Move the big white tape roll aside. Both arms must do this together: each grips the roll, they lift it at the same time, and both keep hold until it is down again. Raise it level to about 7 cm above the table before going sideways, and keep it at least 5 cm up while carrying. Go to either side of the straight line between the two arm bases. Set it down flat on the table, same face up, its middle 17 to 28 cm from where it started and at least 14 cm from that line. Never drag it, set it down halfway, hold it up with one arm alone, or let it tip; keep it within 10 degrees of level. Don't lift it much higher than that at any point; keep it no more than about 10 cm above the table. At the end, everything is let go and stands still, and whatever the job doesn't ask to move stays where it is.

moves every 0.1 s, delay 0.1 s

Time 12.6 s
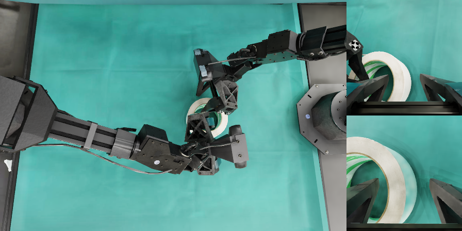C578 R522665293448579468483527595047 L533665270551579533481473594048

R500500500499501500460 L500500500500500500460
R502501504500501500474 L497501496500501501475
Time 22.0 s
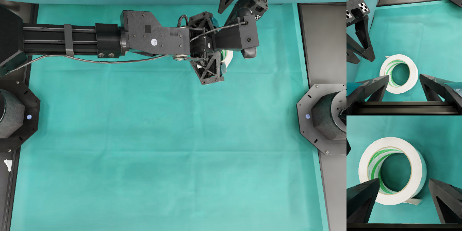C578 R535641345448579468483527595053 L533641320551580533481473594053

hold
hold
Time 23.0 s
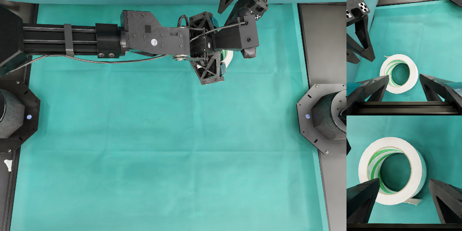C578 R535640345448579468483527595053 L533641320551580533481473594053

done
